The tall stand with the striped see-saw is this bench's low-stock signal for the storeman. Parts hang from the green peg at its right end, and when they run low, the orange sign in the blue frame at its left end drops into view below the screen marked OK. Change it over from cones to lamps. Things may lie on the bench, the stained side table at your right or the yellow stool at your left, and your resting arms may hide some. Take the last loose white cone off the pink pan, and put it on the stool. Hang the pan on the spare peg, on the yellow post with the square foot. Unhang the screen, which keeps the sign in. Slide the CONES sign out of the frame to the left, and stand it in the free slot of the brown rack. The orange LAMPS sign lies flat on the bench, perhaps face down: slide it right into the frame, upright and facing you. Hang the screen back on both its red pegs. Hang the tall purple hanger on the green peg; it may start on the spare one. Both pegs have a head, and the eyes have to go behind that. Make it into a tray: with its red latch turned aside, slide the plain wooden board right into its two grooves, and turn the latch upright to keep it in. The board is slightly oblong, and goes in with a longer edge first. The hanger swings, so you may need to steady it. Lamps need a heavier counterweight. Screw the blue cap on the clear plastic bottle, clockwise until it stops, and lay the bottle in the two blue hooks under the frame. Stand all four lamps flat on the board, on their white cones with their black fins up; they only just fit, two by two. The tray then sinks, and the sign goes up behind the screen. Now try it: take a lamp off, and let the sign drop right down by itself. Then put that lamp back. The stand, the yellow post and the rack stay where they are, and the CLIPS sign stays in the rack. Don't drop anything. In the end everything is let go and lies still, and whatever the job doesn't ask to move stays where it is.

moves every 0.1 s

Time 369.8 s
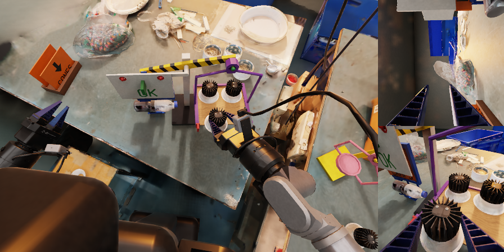C570 R524647312452535581587505549058e578595198 L400641321552501586499600499036e356636193

hold
hold
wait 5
R496505512
R493510521
R496509516
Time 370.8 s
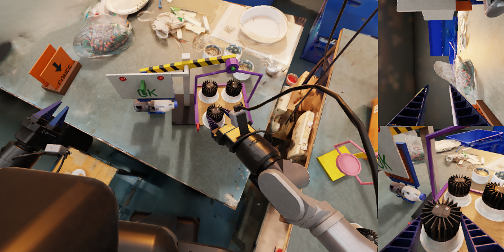C570 R522649317452534581587505549058e579592205 L400641321552501586499600499036e356636193

R497508512e501488525
R496508514e501490525
R498505510
R499505508
R498505509e500506508
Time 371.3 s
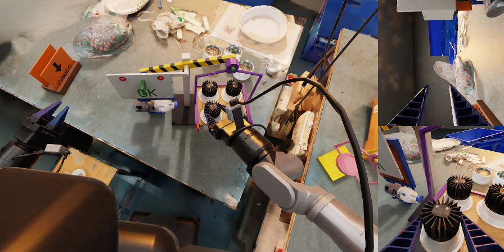C570 R521652322452535581587505549058e579588215 L400641321552501586499600499036e356636193

R498504508
R499504505
R500504503
R500504502
R500503501
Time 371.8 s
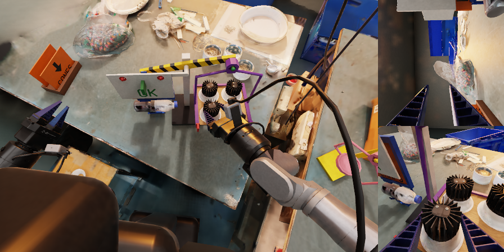C570 R520653324452535581587505549058e580591217 L400641321552501586499600499036e356636193

R501503502501500499490
R502503504502500498490
R503504504502500498490
R503504504502500498490e500512498
R502503503501500499514e500510497
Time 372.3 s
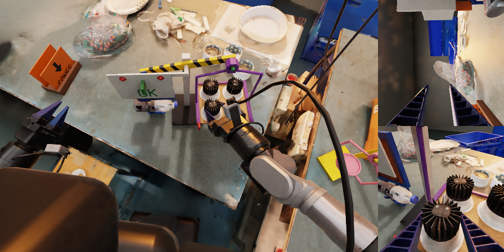C570 R521654326453533582587500550059e580593217 L400641321552501586499600499036e356636193

R501502500500500500514
R501501500500500500511
hold
hold
R500502499
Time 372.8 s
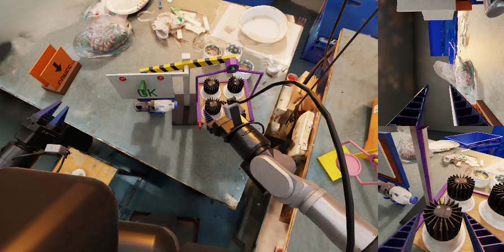C570 R521654326453533582587500550071e580594216 L400641321552501586499600499036e356636193

R500502499
hold
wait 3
R505494490
R508492486
R514488476
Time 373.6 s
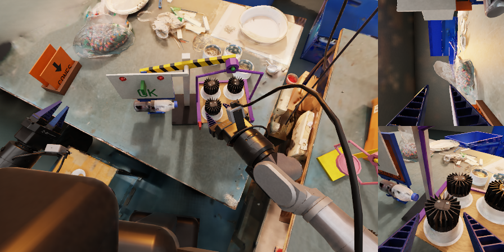C570 R523653322453534581586500550071e579596209 L400641321552501586499600499036e356636193

R523489469502505501500
R536491463504510500500e483523428
R545506461505517500500
R549516463506523501500
R550519460504524501500e467508446
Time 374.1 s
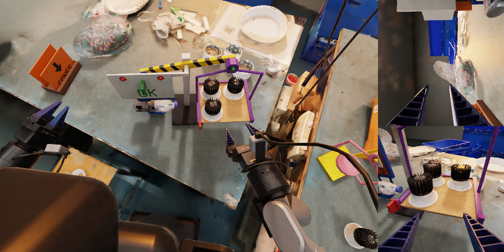C570 R544655304476526594597498525071e568606178 L400641321552501586499600499036e356636193

R548517458502522500500
R549513459501522499500
R549512459500521499500e451515458
R549511458499520500500e443522461
R551509457499521500500
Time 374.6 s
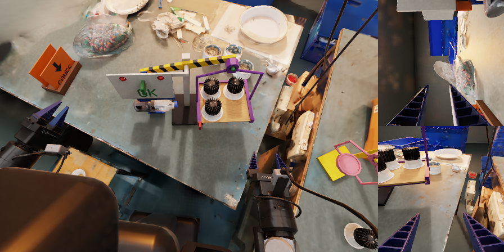C570 R568662283513526596599497488071e545613157 L400641321552501586499600499036e356636193

R553508455499521500500
R552509454499520499500
R550509455499519499500e459516490
R549509454499518499500
R550508453499518499507
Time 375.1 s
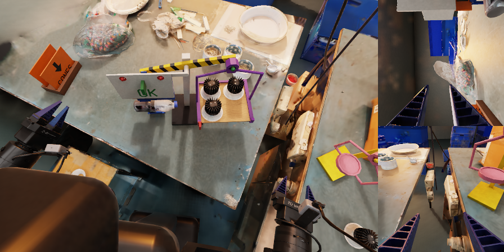C570 R594667259544528585589496455073e526619150 L400641321552501586499600499036e356636193

R549507453500518500507e486503498
R548506453501518500500
R547507451500518499500
R547507452500517499500
R545508451500516499500e497511504
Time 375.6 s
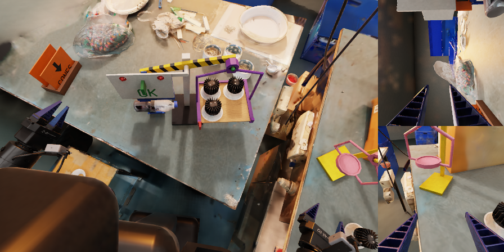C570 R618671235568527568571496430078e522621150 L400641321552501586499600499036e356636193

R546507451501516499500e496517507
R546508452502516500500
R547513457502516500500
R548519461503515500500
R532517480502509501500e513519514
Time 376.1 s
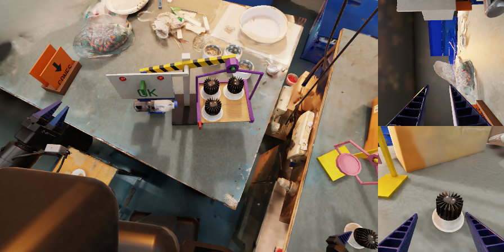C570 R640677213584526548550498414078e524629155 L400641321552501586499600499036e356636193

R518512492502506502500e512506507
R507505500
R502502500
hold
hold
